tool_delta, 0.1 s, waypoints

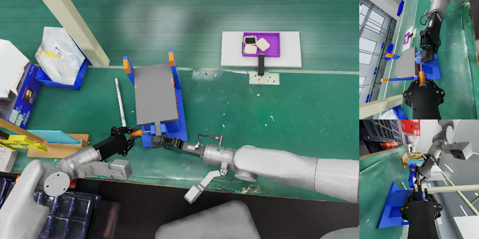R -145 737 213, -97 -1 26, 1 -100 0, 31. L -224 740 243, 63 51 59, 9 70 -70, 16. Camera 857, -11 93 35, 99 12 0

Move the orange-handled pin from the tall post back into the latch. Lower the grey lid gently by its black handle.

R500500499500500500501 L509499506500501501484
